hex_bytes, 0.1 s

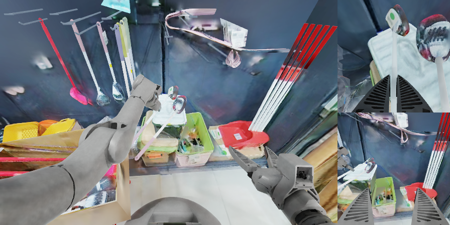R 296 435 287, 3 37 93, 100 -1 -3, 119. L -74 595 706, 13 82 56, 88 16 -45, 16. Base. Camera 825, 0 66 75, 100 0 0

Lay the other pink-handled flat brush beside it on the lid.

800800800800800800028800800800800800800FFF800800800
